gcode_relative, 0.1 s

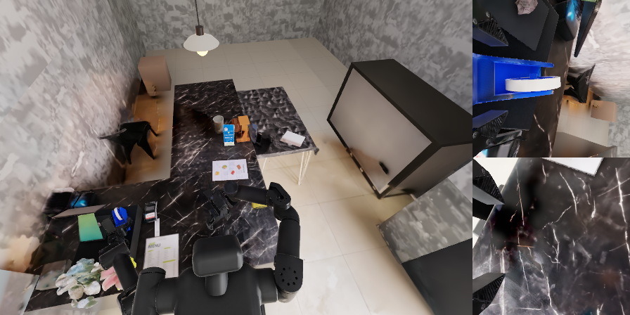R 366 14 233, -9 5 -99, 51 -86 -9, 95. L 475 655 136, 76 35 -55, 41 -91 0, 92. Camera -84 -60 1397, 63 -4 -78, -8 -100 -1

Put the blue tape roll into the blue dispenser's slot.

T1 G91 G1 X0.0 Y0.0 Z0.0 A0.0 B0.0 C0.0 S95.4
T2 G91 G1 X0.0 Y0.0 Z0.0 A0.0 B0.0 C0.0 S91.9
